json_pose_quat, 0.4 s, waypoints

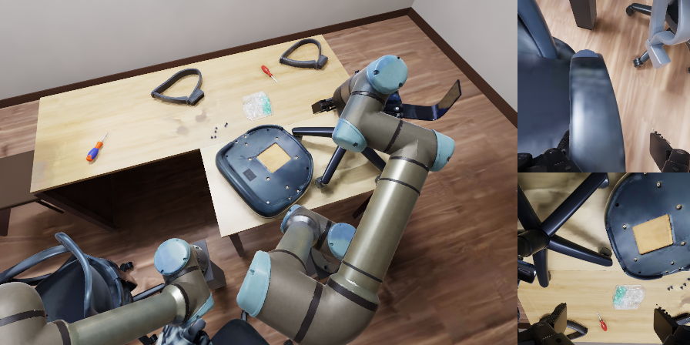R 379 -261 440, 50 9 -86, -20 98 -1, 87. L -331 701 -89, 11 -22 -97, -89 -46 0, 76. Camera -165 -5 1083, 46 -2 -89, -8 -100 -2
{"right": {"position": [0.379, -0.261, 0.440], "rotation": [0.261, -0.099, 0.960, 0.022], "gripper": 0.087}, "left": {"position": [-0.331, 0.701, -0.089], "rotation": [0.065, 0.847, -0.517, 0.104], "gripper": 0.076}}

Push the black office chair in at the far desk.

{"right": {"gripper": 0.088}, "left": {"position": [-0.415, 0.730, -0.089], "rotation": [0.065, 0.810, -0.576, 0.090]}}
